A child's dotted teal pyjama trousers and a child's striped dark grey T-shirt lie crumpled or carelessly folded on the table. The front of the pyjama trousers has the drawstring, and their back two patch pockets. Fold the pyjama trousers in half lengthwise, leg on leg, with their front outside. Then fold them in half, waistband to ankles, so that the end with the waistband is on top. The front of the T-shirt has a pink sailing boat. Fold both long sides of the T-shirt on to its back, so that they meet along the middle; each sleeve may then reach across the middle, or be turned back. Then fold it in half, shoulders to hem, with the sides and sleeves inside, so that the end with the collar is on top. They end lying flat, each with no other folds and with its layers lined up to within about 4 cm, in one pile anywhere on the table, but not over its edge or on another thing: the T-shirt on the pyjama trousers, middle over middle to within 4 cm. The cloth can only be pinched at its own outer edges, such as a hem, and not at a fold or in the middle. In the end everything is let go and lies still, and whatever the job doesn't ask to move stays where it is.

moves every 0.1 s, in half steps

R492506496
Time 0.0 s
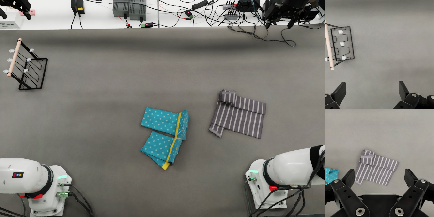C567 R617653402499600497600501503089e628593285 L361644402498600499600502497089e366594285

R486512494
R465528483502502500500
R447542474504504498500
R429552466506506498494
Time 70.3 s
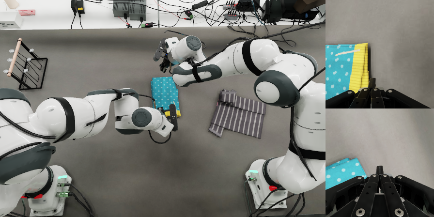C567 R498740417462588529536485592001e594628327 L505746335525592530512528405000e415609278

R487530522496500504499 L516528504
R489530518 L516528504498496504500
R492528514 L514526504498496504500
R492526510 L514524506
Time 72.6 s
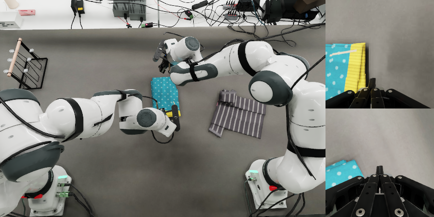C567 R497746419461588527536488593001e593633330 L506751336522593529513527405000e419612279

R503572472 L464552511
R499576478 L469556517
R496562490 L484548516
R496548496 L493540526
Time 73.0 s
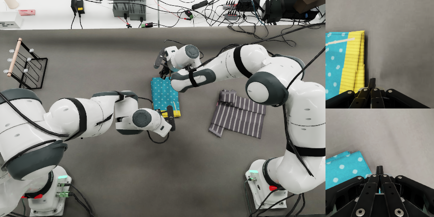C567 R497756414461588526536489593001e591636331 L501756337522593528514526404000e420613280

R494534498 L499532534
R494522502 L503524534
R494514502 L507520536504504498500
R494510500 L511518534504506498500
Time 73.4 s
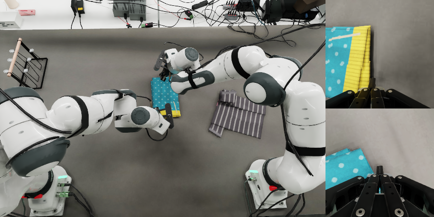C567 R497758414461588526536489593001e591637331 L499757340521593529516526405000e420614282

R496508500 L515518530504508498500
R496508500 L515520528504508498500
R496508500 L515520528502508498500
R498508498 L513520528502508498500
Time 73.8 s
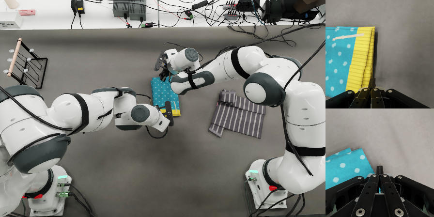C567 R497758413461588526535489593001e590637331 L499757343522593529517526405000e420615284

R498508498 L513520530502510500500
R498508498 L511520526504510500500
R498506498 L511520520504508500500
R498504500 L512522514504508500500
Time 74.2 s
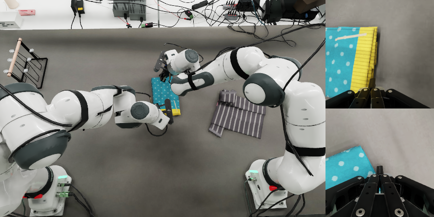C567 R497759413461588527535488593001e590637331 L499757345522593529516526405000e419615285

R498504502 L514522510504508500500
R498504502 L514522510504508500500
R498504500 L514520510504508500500
R498504500 L512520510504508500500
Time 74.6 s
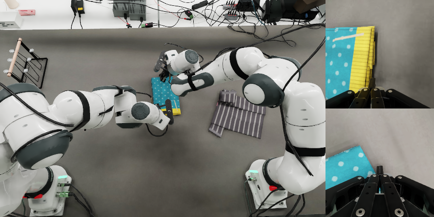C567 R497759413461588527536487592001e590638331 L500758345523593529515526405000e420616286

L508514510
L504506508
L500498506
L496496502
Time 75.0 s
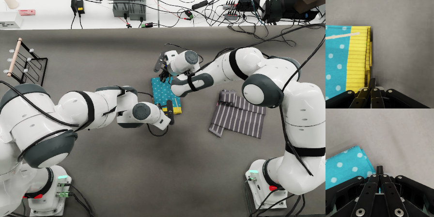C567 R497759413461588528537487592001e589638331 L502760347524592530512527405000e422618287

L494496498
L494496498
L496496496
L496496496
L496496496
L496496496
L496496496
L496496496
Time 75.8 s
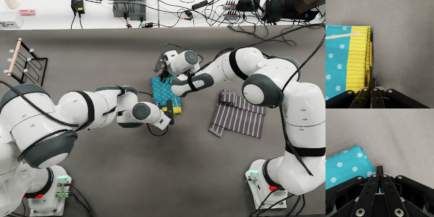C567 R497759413461588528536487592001e589638331 L501760347524592530512528405000e422618286

L496496496
L496496496
L494496496
R498488504 L494492496
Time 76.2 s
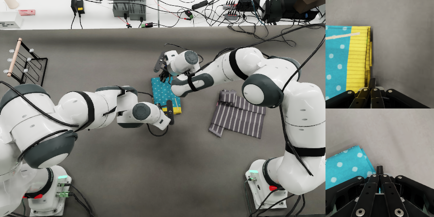C567 R497759413461588528536487592001e589638331 L501760347524592530512528405000e422618286

R498478504 L496488494
R500450504 L496478490
R504424504496502500499 L498470486
R526412487490506500499 L497460482
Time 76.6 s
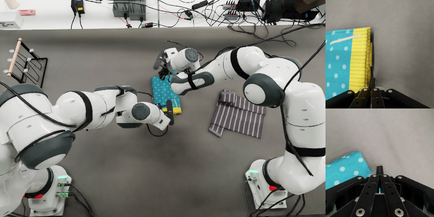C567 R496754415460587529538487592001e590636330 L501758346524592530512528405000e421617285

R549408469484512498499 L497452480
R557424460484512498499 L495456482
R574448440480514497514 L490456488
R584466425478518497500 L486460494496500502500
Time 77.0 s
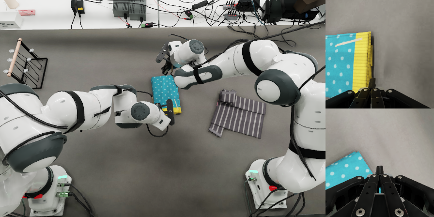C567 R501744415461588528542490590002e595628328 L501753344524592530512528405000e418613284

R595476415474520499500 L484460498
R580482424478516497491 L488468498
R582482424478518497492 L484468506496502500514
R586484423478520497493 L482468509494502500500
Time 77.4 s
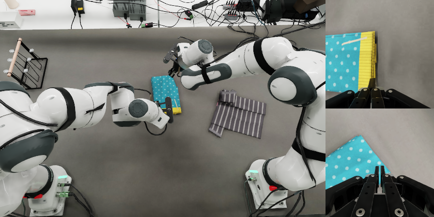C567 R512743408463590523551499586006e602620325 L499747345523593530512528405007e414609284

R593488417476522499500 L478466515494504500500
R580488424480518499500 L482470513494502500491
R584486425480518497500 L477468517494502500493
R586486423478520497500 L473470521492504500494
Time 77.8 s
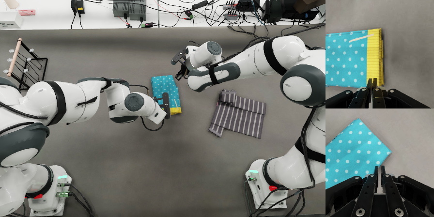C567 R522743401465592519559506580007e607615321 L496744349523593528510527404006e409607286

R593486419476522497500 L471468523492504502500
R578484428480518497500 L475472521492504500500
R582484426482520497506 L475472525492504500500
R584484423480522497506 L475472525492504500500
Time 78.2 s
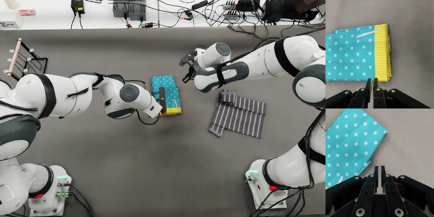C567 R533743394467593514567513574010e612610317 L491740353523594526507525403008e404605289

R593486417478524495506 L471472527492504500500
R580486428482518495500 L477474521494502500500
R582484428482520495500 L475474523494504498507
R584482425482522495500 L475474525492504498507
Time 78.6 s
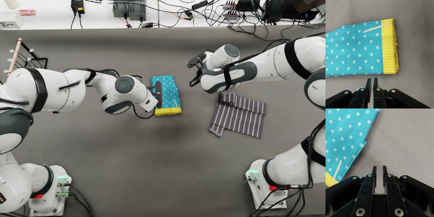C567 R543743387469595509574518565013e615606313 L487737358523594523505523403011e400604291

R591484419480524495500 L471472529492504498506
R578484430484520496500 L477474525492504500500
R580482428484520496505 L475474527494504500500
R582482426482522495505 L477472525492504498500
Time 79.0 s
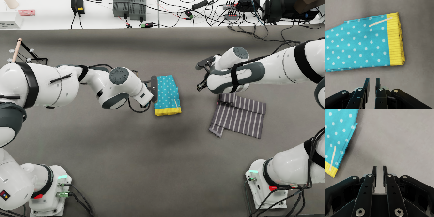C567 R554744380471596505580521556016e618602307 L482735363523595521503521402015e396603292

R588484421480524495505 L477470529492504498500
R576482432484520496500 L483472526494504498500
R576482432486520496500 L483472531494504498507
R578482428486522496500 L485470534492504498507
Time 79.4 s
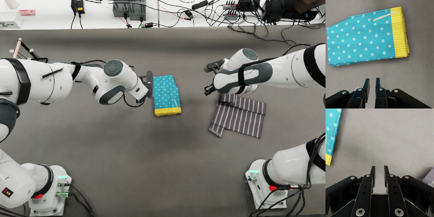C567 R563744375474596501585523547019e620599302 L477733366522596519500519402015e393602292

R584482423484524496500 L483468537492504496507
R574482432486520496500 L489470534494502496500
R576482432486520496506 L489470536494502496500
R580482432486522494506 L489468536492504496500
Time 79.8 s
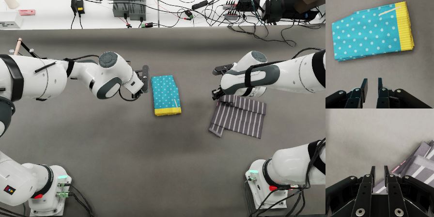C567 R574744366476597495590524536022e621596294 L472730372522596516498517401022e390601293

R586482427484526494506 L487466538492506496500
R572482436488522496500 L491468534492504496500
R574480436488522496500 L489468536494504496506
R576480434486524496500 L489468536492504496506
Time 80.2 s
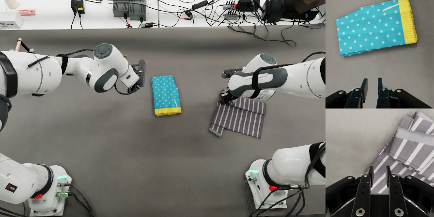C567 R585744360479597491594523525025e622594288 L467727377522597514496515401024e388600294

R582482428484526496500 L487466540492504496506
R568482438488522496500 L493470536492504494500
R570482438490522494506 L491468538494504494500
R572482436488522494506 L491468538492504494500
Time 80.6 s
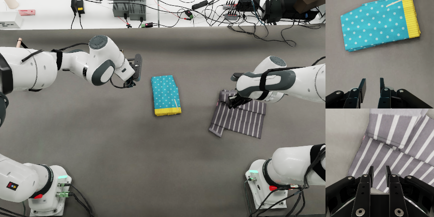C567 R594744354480597487597522514025e623593284 L463725381522597511494513401028e386600295

R582482428486524492506 L487466540492504494500
R572482440490520494500 L493470536492504494500
R576482438490520492500 L493468538494504494507
R576484436490520492500 L493468538492506494507
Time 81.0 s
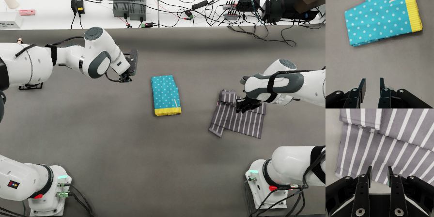C567 R604744347481597483598519502031e623592278 L459722386521597509492511401028e384600296

R584484431486522490500 L491468542492506492507
R570484440490518492500 L495472538492504492500
R572486438490520492505 L495474542494504492500
R572490436490520490505 L495474542492504492500
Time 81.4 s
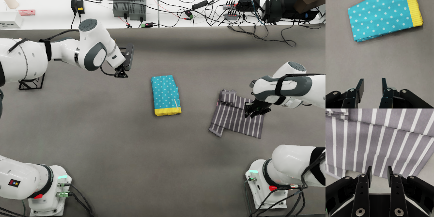C567 R616744339484596478598514490033e624592274 L454719391521598506489509401035e382600296

R580492430488522488505 L493474546492506492500
R564492442490518492500 L499478542492504492500
R558500446490518492500 L503482540494504492505
R549508451492516492500 L509488536494502492505
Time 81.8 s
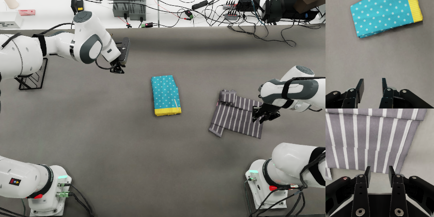C567 R626745333487596474598508480036e624591272 L449715394521598505487507401037e381600297

R545514453492516492500 L513492534494502492505
R537516459492514494500 L513494532494502490500
R531516465494512496500 L513496532494502490500
R525514475496510496500 L513498530494502492500
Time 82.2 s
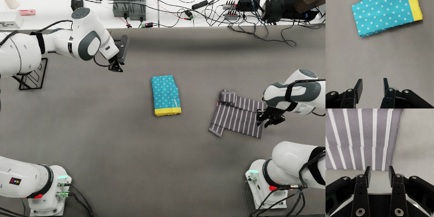C567 R632747328488595471596503473036e625591273 L448714396521598504487507401040e381601298

R519516479496508498500 L515498528494502492500
R515516480498506498500 L517498527494502492500
R513518482498506498500 L517498527494502492500
R513518480498506498500 L517498527496500492500
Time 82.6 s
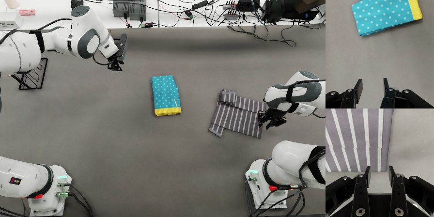C567 R634749327489595470595501470036e626592275 L447713397521598503486506401040e380601299

R515518480498506498500 L517498527496500492500
R513516482 L515500526496500492500
R508512484 L517500525496500492500
R504508486 L517500523496502492500
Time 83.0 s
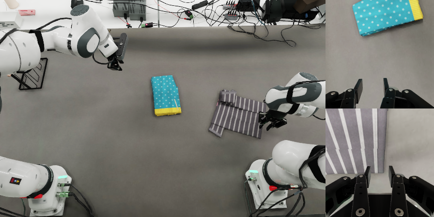C567 R636750326489595470595500468036e627592277 L447713398521598503486506401040e380601299

R502506488 L517502523496502492500
R502504488 L517502521496500492500
R502502488 L517502521496500492500
R502502490 L516500514496500494500
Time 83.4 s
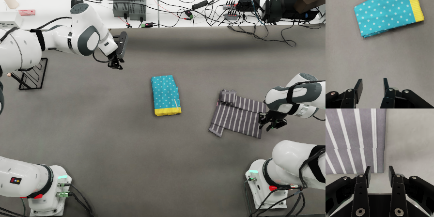C567 R636751325489595470595500468036e627592277 L448713400524597501486505401040e380602301

R502500494 L512500506
L508498500
L504496496
L500496494
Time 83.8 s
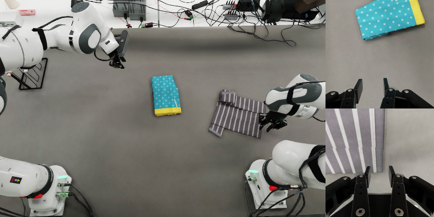C567 R636751325489595469594500467036e627592277 L450714401525597500486504401040e380604303

L496496496
L494496496
L494496496
L494496496
L496496496
L496496496
L496496496
R500504500 L496496496
R500510500 L496498496
R500522500 L496498496
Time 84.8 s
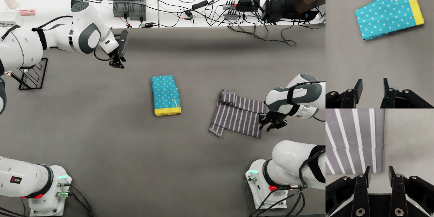C567 R636751325489595470594500467036e627592277 L450713401525597500486504401040e380603303

R500530500 L496500496
R498536500 L496502496
R496534498 L496504496
R496534498494500502500 L498502498
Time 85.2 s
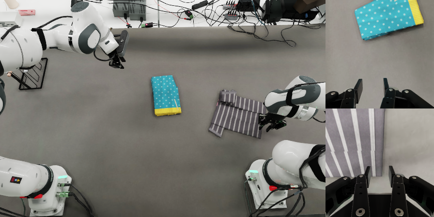C567 R636753325490595472595500469036e628592279 L450713400525597500485504401040e380603302

R496534498494500502500
R496534502494502502500
R496534504494504502500
R496532504494504502500
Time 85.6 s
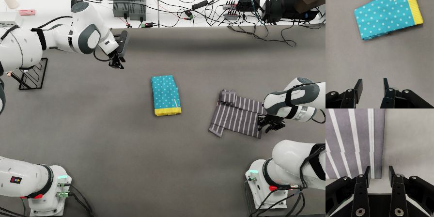C567 R637756324491595471595500470036e630593283 L449713400525597500485504401040e380603302

R496530506494504502500
R496524506496506502500
R494520508496506500500
R494518506496506500464
